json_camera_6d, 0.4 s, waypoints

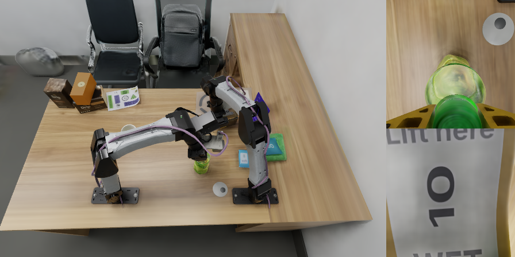R 125 -57 1035, 16 48 86, 29 81 -51, 94. L 38 95 812, 30 48 83, 1 87 -50, 29. Camera 945, 2 -50 -87
{"right": {"position": [0.125, -0.057, 1.035], "rotation": [0.944, -0.329, 0.015, 0.291, 0.810, -0.509], "gripper": 0.094}, "left": {"position": [0.038, 0.095, 0.812], "rotation": [0.953, -0.156, -0.258, 0.006, 0.866, -0.501], "gripper": 0.029}}

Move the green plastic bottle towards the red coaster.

{"right": {"position": [0.113, -0.078, 1.005], "rotation": [0.948, -0.316, 0.040, 0.299, 0.840, -0.453], "gripper": 0.094}, "left": {"position": [0.001, 0.041, 0.805], "rotation": [0.935, -0.304, -0.182, 0.181, 0.851, -0.493], "gripper": 0.024}}
